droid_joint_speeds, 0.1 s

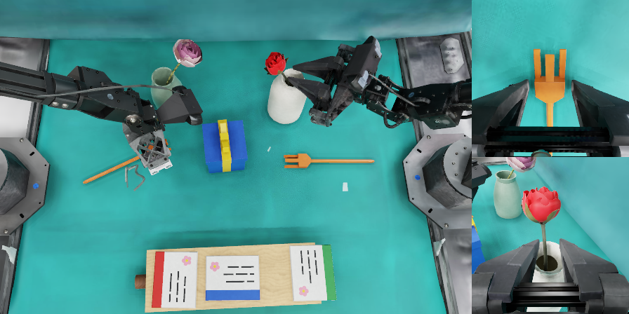R joints -29 -6 64 1 -45 -7, 184 -134 158, 47 85 -26, 88 -45 12, 21. L joints 15 12 37 0 41 -11, 84 167 12, 0 0 -100, -89 -45 0, 43. Camera -222 0 827, 33 -2 -94, -1 -100 2

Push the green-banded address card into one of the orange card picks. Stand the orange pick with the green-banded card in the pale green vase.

[0.24, -0.86, 0.32, 0.47, 0.85, -0.45, 0.69, 0.00, 0.00, 0.00, 0.00, 0.00, 0.00, 0.38]
